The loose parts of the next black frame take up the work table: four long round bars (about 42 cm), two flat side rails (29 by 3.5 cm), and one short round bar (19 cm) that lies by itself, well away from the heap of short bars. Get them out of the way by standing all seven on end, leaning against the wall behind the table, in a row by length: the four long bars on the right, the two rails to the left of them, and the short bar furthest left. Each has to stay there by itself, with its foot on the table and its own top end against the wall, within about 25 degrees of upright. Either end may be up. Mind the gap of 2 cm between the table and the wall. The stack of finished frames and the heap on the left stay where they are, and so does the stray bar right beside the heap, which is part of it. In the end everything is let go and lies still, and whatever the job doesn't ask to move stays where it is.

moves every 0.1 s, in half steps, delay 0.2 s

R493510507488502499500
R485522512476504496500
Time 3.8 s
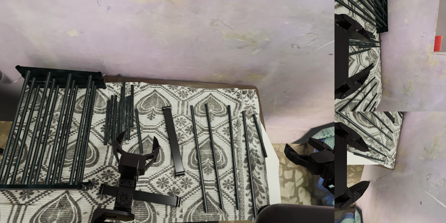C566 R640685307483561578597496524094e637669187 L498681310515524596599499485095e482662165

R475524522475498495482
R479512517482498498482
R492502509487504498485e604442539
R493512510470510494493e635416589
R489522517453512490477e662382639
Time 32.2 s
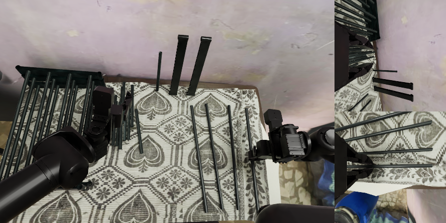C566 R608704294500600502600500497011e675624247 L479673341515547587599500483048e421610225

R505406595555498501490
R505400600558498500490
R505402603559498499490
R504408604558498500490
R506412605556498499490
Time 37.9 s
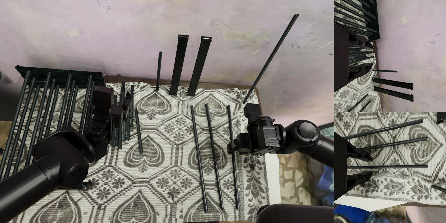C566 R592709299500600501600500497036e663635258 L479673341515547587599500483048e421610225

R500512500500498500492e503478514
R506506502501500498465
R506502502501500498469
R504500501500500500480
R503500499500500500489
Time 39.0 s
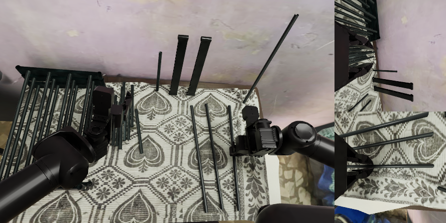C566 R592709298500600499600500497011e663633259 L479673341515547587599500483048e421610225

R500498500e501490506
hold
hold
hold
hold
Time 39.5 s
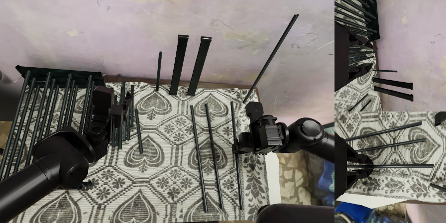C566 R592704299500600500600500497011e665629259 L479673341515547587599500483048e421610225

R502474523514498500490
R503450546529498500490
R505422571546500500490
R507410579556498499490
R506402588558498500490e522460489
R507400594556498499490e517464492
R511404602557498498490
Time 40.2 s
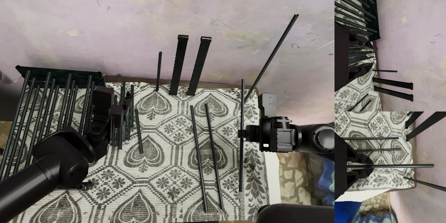C566 R594689314501594535600500498011e669625257 L479673341515547587599500483048e421610225

R509412605558498500490
R510422606558498500490
R510432603556498499490
R511454602553500500490
R511472602553500500490
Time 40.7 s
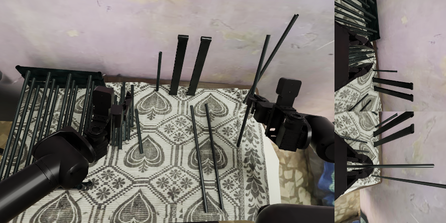C566 R596665342500562578600500500011e671621255 L479673341515547587599500483048e421610225

R508502592543500498490e473556508
R508522588533500498490e465562513
R505528561516502501490
R506530533
R499518519
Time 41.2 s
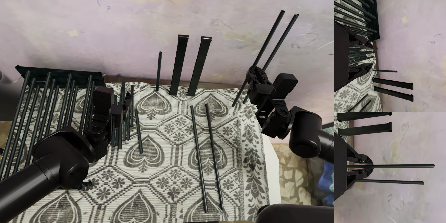C566 R598660366499527596600499501011e666630257 L479673341515547587599500483048e421610225

R501514513
R498508506
R498506503
R496504502
R497504501
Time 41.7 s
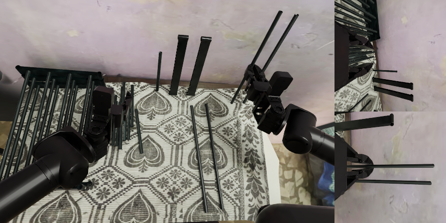C566 R598663370500526597600500500011e664633258 L479673341515547587599500483048e421610225

R497504501
hold
hold
hold
R500502500500500500517
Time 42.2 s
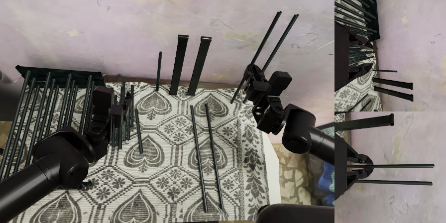C566 R598664371500526597600500500011e664633258 L479673341515547587599500483048e421610225

R500502500500500500517
R500502500500500500515
R500502500500500500506
hold
hold
hold
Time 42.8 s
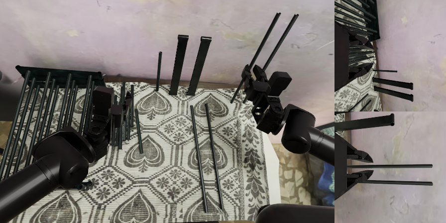C566 R598664371500526597600500500027e664633258 L479673341515547587599500483048e421610225

R498496484
R500492468
R489508444486498500500
R482528427471498500500
R467538413458496498500
R462544407449496497500
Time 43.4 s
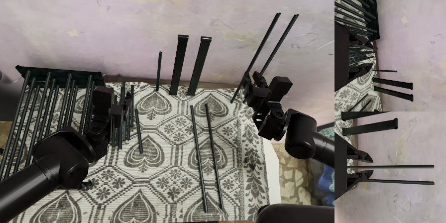C566 R597667362500534594600500500027e666632257 L479673341515547587599500483048e421610225

R456546400448496499506e489504512
R453552398448496499506e480516515
R451564394445496499508
R451566397445498499505
R455566399445498499500
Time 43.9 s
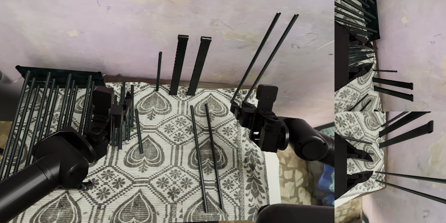C566 R587682336499574567600498503032e664632259 L479673341515547587599500483048e421610225

R455566399445496499500
R459564407445496496500
R462562414445498496500
R469550431453500497500e465492534
R476542443463500497500e471484531
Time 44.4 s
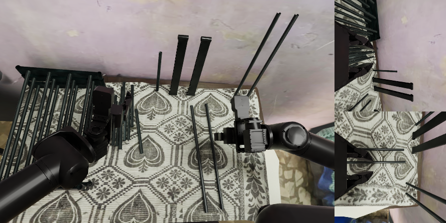C566 R575700309499598521600500506036e655637265 L479673341515547587599500483048e421610225

R492520476482498498500
R499506494
R504498505
hold
hold
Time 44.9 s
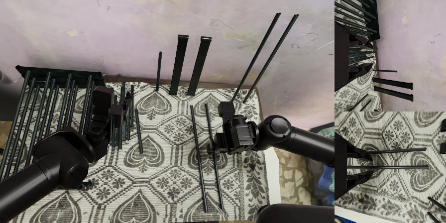C566 R571707299500600500600500507036e649636270 L479673341515547587599500483048e421610225

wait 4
R500522500
R502542501
R502536497
R499520494498498499492e497478515
R497512498500498500492e498468518
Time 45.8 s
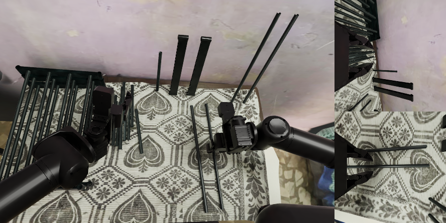C566 R572711300500600500600500507036e649636270 L479673341515547587599500483048e421610225

R503506499502498497465
R499502497501500498469
R498500496500500500480
R497500498500500500489
R497500498500498500489
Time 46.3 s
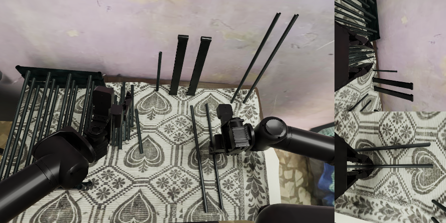C566 R572713300500600500600500507011e649633272 L479673341515547587599500483048e421610225

R497500498500498500489
R497466498
R498430499
R498446506
R500482507e506480506
Re502486504
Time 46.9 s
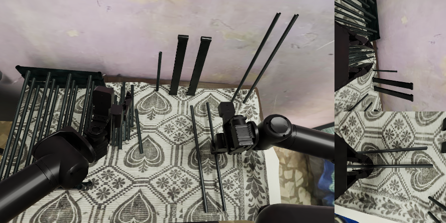C566 R571706299500600500600500508011e650631272 L479673341515547587599500483048e421610225

hold
hold
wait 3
R504474522514502500490
R509448544528502502490
R512420568544502503490
